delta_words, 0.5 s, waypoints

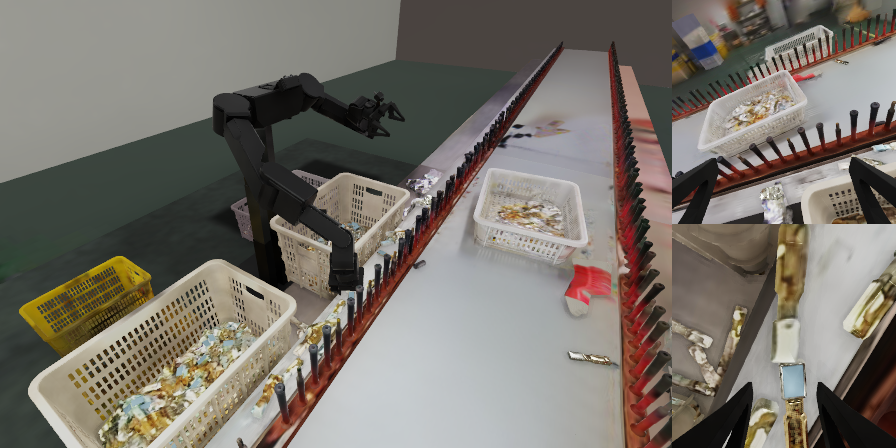R 40 778 760, 11 97 22, 99 -8 -12, 50. L 224 425 1278, 78 29 -55, -62 33 -71, 100. Base. Camera 980, 0 56 83, 100 0 0

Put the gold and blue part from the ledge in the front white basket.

R right 1 down 16 near 1 tipaway 0 L right 0 close 1 B500500500
